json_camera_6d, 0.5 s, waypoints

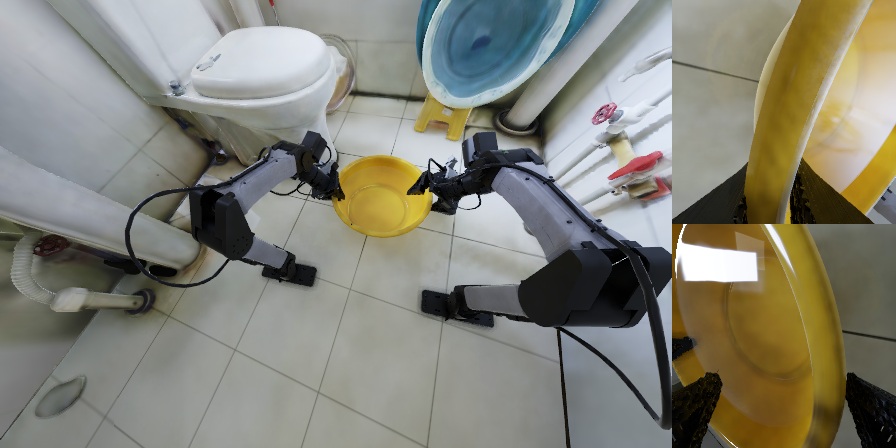R 265 -76 609, -44 16 89, 82 48 31, 93. L 16 -94 678, 63 37 68, 78 -26 -57, 17. Camera 709, -12 -43 -89
{"right": {"position": [0.265, -0.076, 0.609], "rotation": [0.378, -0.860, 0.343, 0.817, 0.484, 0.314], "gripper": 0.093}, "left": {"position": [0.016, -0.094, 0.678], "rotation": [0.040, -0.892, 0.451, 0.777, -0.256, -0.575], "gripper": 0.017}}

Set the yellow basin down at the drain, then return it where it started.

{"right": {"position": [0.350, -0.085, 0.507], "rotation": [0.312, -0.935, 0.170, 0.939, 0.330, 0.092], "gripper": 0.094}, "left": {"position": [-0.007, -0.093, 0.677], "rotation": [0.043, -0.895, 0.445, 0.774, -0.252, -0.581], "gripper": 0.000}}
